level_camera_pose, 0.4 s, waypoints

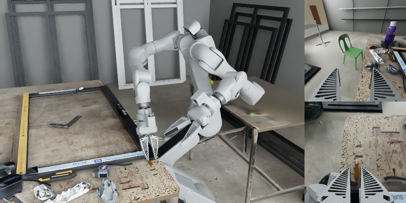R -6 793 1379, 14 91 -38, -94 1 -34, 29. L 90 574 1143, -73 47 -50, -56 0 83, 94. Base. Camera 832, 0 34 94, 100 0 0
R499698595514591462406501466029 L523643536427547450444500583094 B500500500

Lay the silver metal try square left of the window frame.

R498685595514591462406501466069 L523643536427547450443500582095
